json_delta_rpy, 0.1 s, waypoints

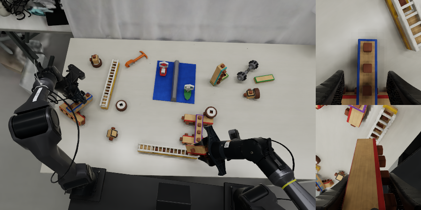R 136 -113 180, 8 52 -85, -87 -38 -32, 43. L 337 406 92, 17 -10 -98, -52 -85 0, 52. Camera -38 35 950, 39 3 -92, 11 -99 2

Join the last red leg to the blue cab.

{"right": {"position": {"x": -0.1, "y": -0.8, "z": 0.5}, "rotation": {"roll": 0.8, "pitch": 0.0, "yaw": -0.4}, "grip": 0.00}, "left": {"position": {"x": 0.4, "y": -4.0, "z": -14.0}, "rotation": {"roll": -0.4, "pitch": 0.0, "yaw": 0.2}}}
